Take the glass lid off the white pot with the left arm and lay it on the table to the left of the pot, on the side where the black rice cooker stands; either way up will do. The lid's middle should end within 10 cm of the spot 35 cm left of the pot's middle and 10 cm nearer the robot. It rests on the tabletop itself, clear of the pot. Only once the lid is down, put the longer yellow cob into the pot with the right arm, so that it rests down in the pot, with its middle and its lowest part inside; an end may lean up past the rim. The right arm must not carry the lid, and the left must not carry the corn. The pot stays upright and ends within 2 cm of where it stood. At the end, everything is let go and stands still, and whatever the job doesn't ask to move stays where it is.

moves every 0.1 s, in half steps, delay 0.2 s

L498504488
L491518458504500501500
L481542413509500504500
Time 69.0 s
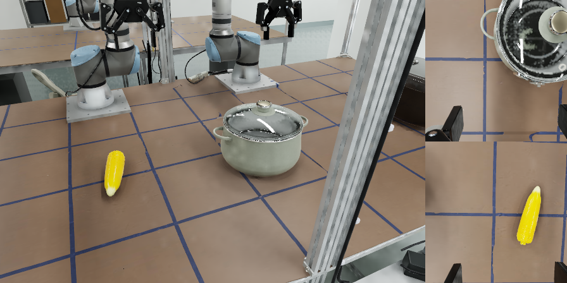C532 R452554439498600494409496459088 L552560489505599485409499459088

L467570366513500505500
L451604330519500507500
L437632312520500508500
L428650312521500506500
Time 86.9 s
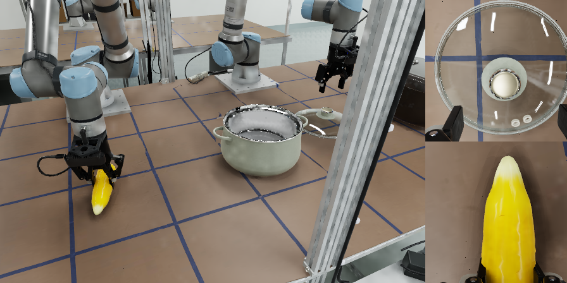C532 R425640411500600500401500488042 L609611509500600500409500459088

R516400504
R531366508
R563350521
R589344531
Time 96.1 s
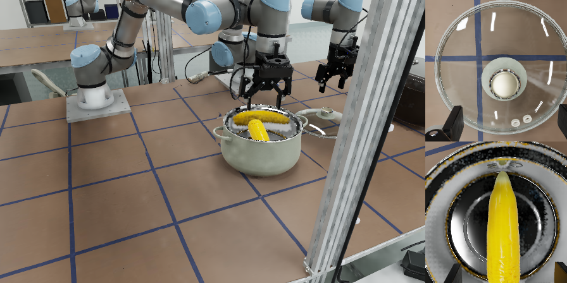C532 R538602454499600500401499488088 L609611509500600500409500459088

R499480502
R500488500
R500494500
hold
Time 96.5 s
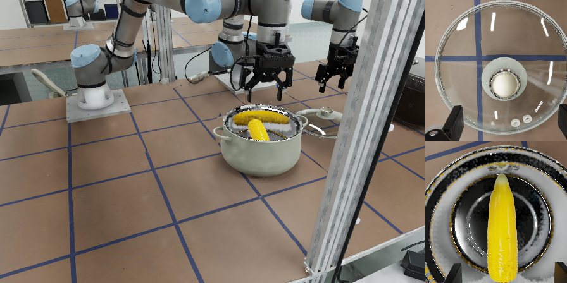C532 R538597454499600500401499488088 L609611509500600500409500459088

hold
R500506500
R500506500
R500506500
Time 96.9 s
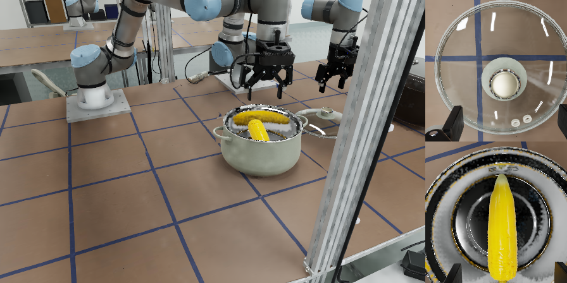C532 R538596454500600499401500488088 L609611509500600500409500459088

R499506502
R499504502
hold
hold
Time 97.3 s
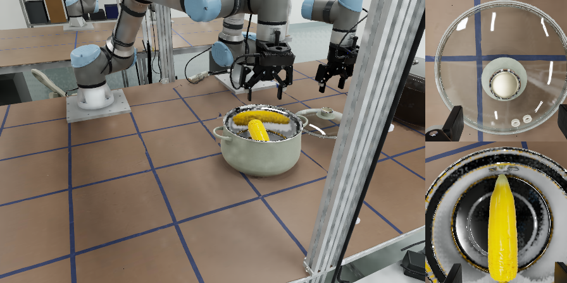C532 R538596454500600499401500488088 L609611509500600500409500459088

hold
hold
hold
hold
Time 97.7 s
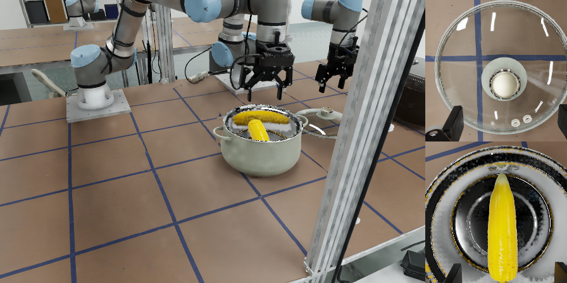C532 R538596454500600499401500488088 L609611509500600500409500459088

hold
hold
hold
hold
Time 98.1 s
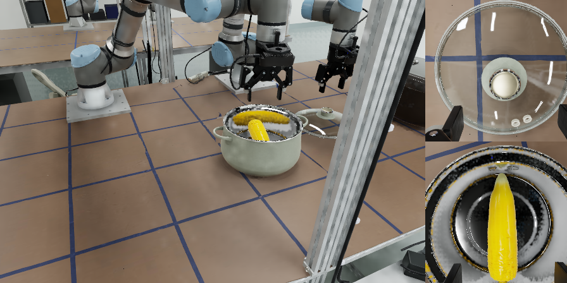C532 R538596455500600500401500488088 L609611509500600500409500459088

hold
hold
hold
hold
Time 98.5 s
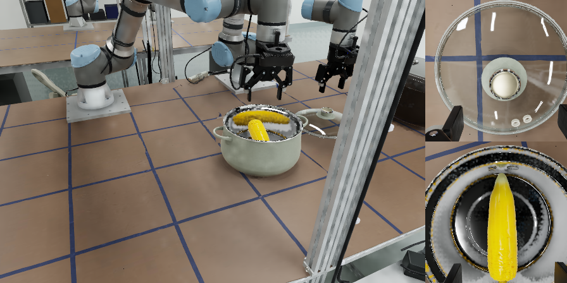C532 R538596455500600500401500488088 L609611509500600500409500459088

done
